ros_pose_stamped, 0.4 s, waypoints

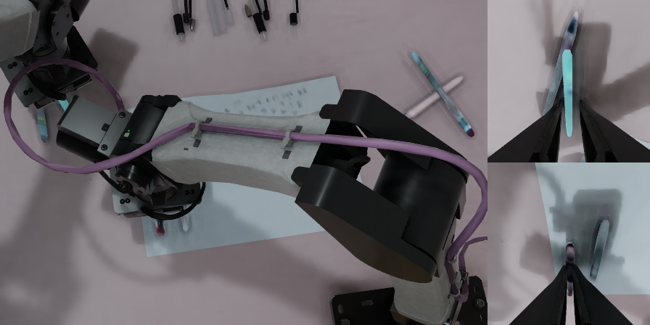R 189 -12 17, 0 -1 -100, 3 -100 1, 7. L 353 103 13, 5 2 -100, 42 -91 0, 24. Camera -1 2 851, 26 -15 -95, -14 -98 12
right_pose: {position: {x: 0.1893, y: -0.0118, z: 0.0165}, orientation: {x: 1.000, y: 0.014, z: -0.001, w: 0.004}}
right_gripper: {position: 0.0073}
left_pose: {position: {x: 0.3534, y: 0.1027, z: 0.0133}, orientation: {x: -0.976, y: -0.217, z: -0.025, w: 0.004}}
left_gripper: {position: 0.0237}

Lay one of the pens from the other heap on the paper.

right_pose: {position: {x: 0.1888, y: -0.0128, z: 0.0162}, orientation: {x: 1.000, y: 0.014, z: -0.002, w: 0.005}}
right_gripper: {position: 0.0000}
left_pose: {position: {x: 0.3506, y: 0.1038, z: 0.0093}, orientation: {x: -0.976, y: -0.218, z: -0.023, w: 0.004}}
left_gripper: {position: 0.0195}
